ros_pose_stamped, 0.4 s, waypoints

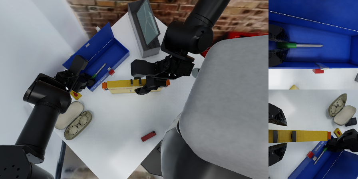R 288 -22 147, 35 36 -86, 73 -69 1, 44. L 494 92 18, 4 -45 -89, -100 -9 0, 13. Camera 183 100 854, 13 -14 -98, -72 -69 0
right_pose: {position: {x: 0.2879, y: -0.0215, z: 0.1474}, orientation: {x: -0.886, y: -0.384, z: -0.241, w: 0.100}}
right_gripper: {position: 0.0437}
left_pose: {position: {x: 0.4940, y: 0.0917, z: 0.0176}, orientation: {x: 0.717, y: -0.658, z: 0.170, w: 0.155}}
left_gripper: {position: 0.0134}

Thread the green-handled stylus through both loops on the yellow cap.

right_pose: {position: {x: 0.2919, y: -0.0203, z: 0.1522}, orientation: {x: -0.885, y: -0.379, z: -0.249, w: 0.101}}
right_gripper: {position: 0.0525}
left_pose: {position: {x: 0.4951, y: 0.0911, z: 0.0209}, orientation: {x: 0.717, y: -0.658, z: 0.171, w: 0.155}}
left_gripper: {position: 0.0000}
